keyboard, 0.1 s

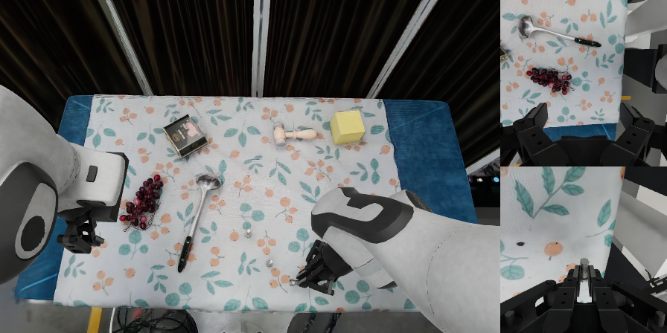R 134 817 55, -50 81 -31, -2 -37 -93, 10. L -249 562 143, -1 100 -3, -4 -3 -100, 85. Camera 869, 1 92 38, 100 -1 0

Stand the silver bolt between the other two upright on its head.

R> r1 k2 e2 l3 x10
